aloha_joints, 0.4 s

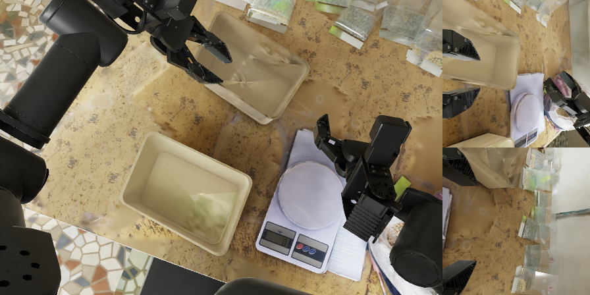R joints -27 -47 60 -123 -73 19 -59, 472 -93 137, 80 16 -58, 17 -98 -3, 108. L joints -30 42 -23 -81 5 6 -85, 470 201 155, -1 -77 -64, -100 3 -2, 47. Camera 149 78 845, 23 9 -97, 36 -93 0
[-0.520, 0.729, -0.398, -1.419, 0.087, 0.112, -1.481, 0.43, -0.478, -0.824, 1.045, -2.152, -1.282, 0.329, -1.024, 1.00]

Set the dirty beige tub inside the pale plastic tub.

[-0.526, 0.770, -0.455, -1.497, 0.052, 0.068, -1.474, 0.42, -0.475, -0.825, 1.045, -2.154, -1.279, 0.327, -1.023, 1.00]
